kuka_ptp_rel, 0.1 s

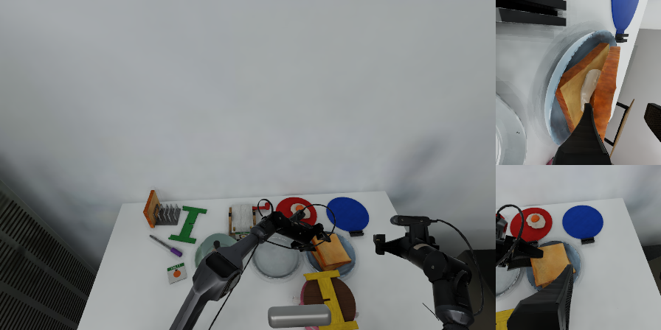R joints -25 53 -49 17 47 -25, 261 -364 262, 69 -9 -71, -11 -99 1, 98. L joints -41 142 -118 -57 48 -12, 358 -203 79, -7 -79 -61, 8 -61 79, 61. Camera -101 59 959, 70 -2 -71, -5 -100 -2

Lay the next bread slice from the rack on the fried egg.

R: GRIP(99.1)
L: PTP_REL {A1 -1.16, A2 0.55, A3 -2.74, A4 5.77, A5 1.22, A6 -4.83}
L: GRIP(64.8)
